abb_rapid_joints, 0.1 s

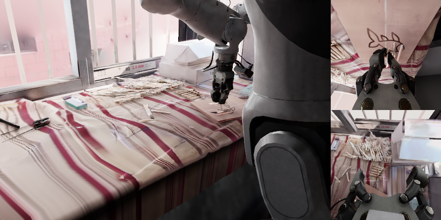R joints -89 -80 94 -127 -76 -3 63, 459 -243 224, 82 13 -56, 14 -99 -3, 121. L joints 14 -102 20 -71 24 -13 -67, 262 -118 41, 0 -1 -100, -97 24 0, 4. Camera -286 621 397, 69 -60 -40, -65 -76 1
T_ROB_R: MoveAbsJ [-89.1,-80.3,93.7,-127.0,-76.0,-2.8,62.7], vmax, fine, tool0;
T_ROB_R: g_MoveTo 120.6;
T_ROB_L: MoveAbsJ [14.0,-102.1,19.9,-71.3,23.8,-13.1,-67.0], vmax, fine, tool0;
T_ROB_L: g_MoveTo 4.1;

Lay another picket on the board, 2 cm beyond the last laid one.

T_ROB_L: MoveAbsJ [14.7,-103.4,20.7,-69.8,24.5,-14.2,-66.3], vmax, fine, tool0;
T_ROB_L: g_MoveTo 0.0;
